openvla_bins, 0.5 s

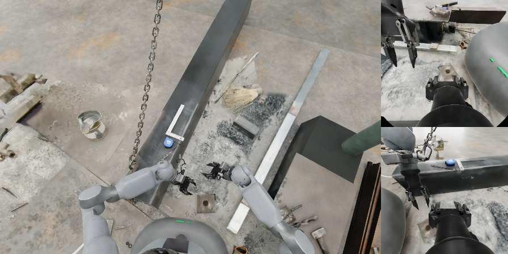R 88 256 1258, -55 7 83, 50 -77 39, 58. L 21 387 1278, 54 54 65, -39 84 -38, 54. Camera 1524, 0 -45 -89

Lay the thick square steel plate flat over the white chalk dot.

149 171 135 125 135 130 150 136 140 146 130 129 142 144
